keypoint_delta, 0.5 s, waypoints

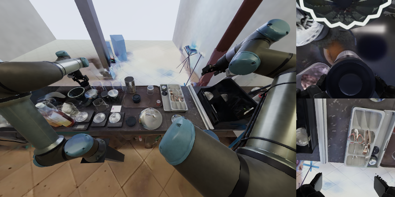R 428 333 505, -1 88 47, -100 1 -5, 88. L -686 602 703, 0 100 0, -100 0 -3, 81. Camera 755, 1 77 64, 100 -2 0

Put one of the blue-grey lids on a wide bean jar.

L500529500540500499460500497
